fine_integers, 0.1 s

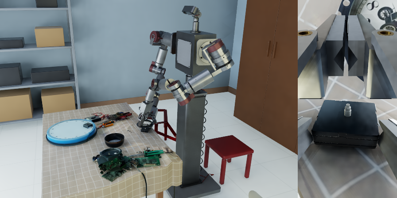R 283 -61 17, 54 75 -39, 81 -58 0, 55. L 349 1 82, 18 -29 -94, -86 -51 0, 2. Camera 895 1676 916, -32 -88 -34, -94 34 0
28324,-6063,1694,-20191,-10357,-13366,5519,34948,67,8197,25478,-14614,4549,241

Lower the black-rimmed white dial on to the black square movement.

28325,-6052,1714,-20185,-10350,-13367,4498,34903,-24,7915,25409,-14715,4542,0
